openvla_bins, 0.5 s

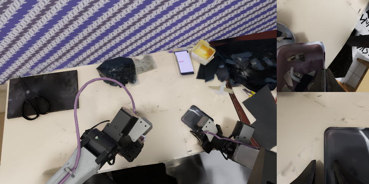R 231 156 866, -62 -27 74, 65 -70 30, 22. L -6 177 725, 41 24 88, 70 54 -48, 1. Camera 875, 0 -40 -92

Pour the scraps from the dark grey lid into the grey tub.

127 119 98 121 126 128 66 146 106 134 100 106 66 0
